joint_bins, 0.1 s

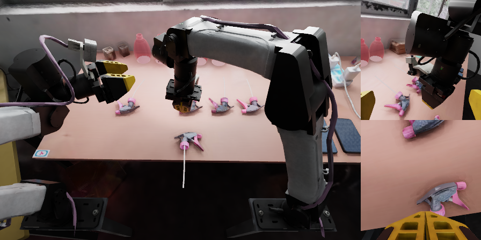R joints 45 123 111 -78 -3 58, 289 -13 112, -4 3 -100, -24 -97 -2, 0. L joints -6 69 27 41 57 -17, 292 136 253, 44 -90 0, -86 -42 30, 89. Camera -80 -6 558, 59 0 -81, 0 -100 0

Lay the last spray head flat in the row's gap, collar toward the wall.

128 128 128 128 128 97 108 135 119 129 110 134 134 241
